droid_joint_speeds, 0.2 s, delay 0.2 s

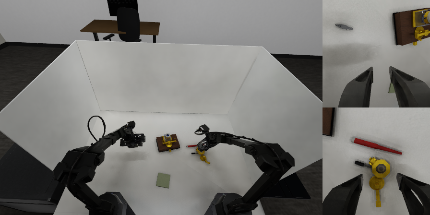R joints 5 8 40 8 26 -23, 358 -244 86, 25 11 -96, 38 -92 0, 62. L joints -8 1 38 -28 41 10, 332 178 144, 18 -34 -92, 0 -94 35, 27. Camera -114 69 943, 70 -3 -72, -1 -100 3

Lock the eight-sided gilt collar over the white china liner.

[-0.04, 0.08, 0.02, 0.08, -0.08, -0.19, 0.09, 0.00, 0.00, 0.00, 0.00, 0.00, 0.00, 0.62]
